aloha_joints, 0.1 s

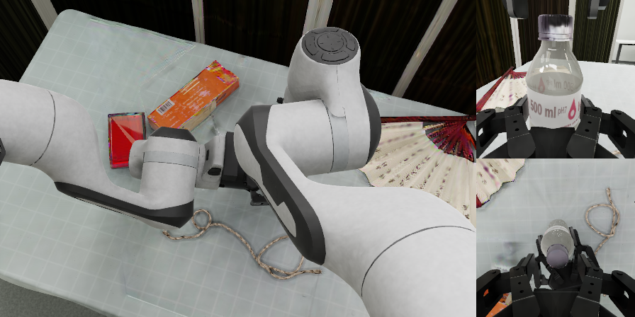R joints 8 12 17 -114 -4 126 72, 539 -3 232, 0 0 -100, -100 -1 0, 54. L joints 46 49 -53 -128 -87 137 118, 538 -9 125, 27 -95 -16, -96 -28 1, 55. Camera 160 -18 1028, 38 13 -91, 33 -94 0
[0.805, 0.847, -0.924, -2.228, -1.518, 2.394, 2.056, 0.65, 0.147, 0.209, 0.298, -1.995, -0.071, 2.196, 1.256, 0.63]

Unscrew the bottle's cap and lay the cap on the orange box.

[0.798, 0.854, -0.916, -2.222, -1.503, 2.394, 2.059, 0.18, 0.145, 0.204, 0.297, -2.025, -0.075, 2.222, 1.260, 0.64]
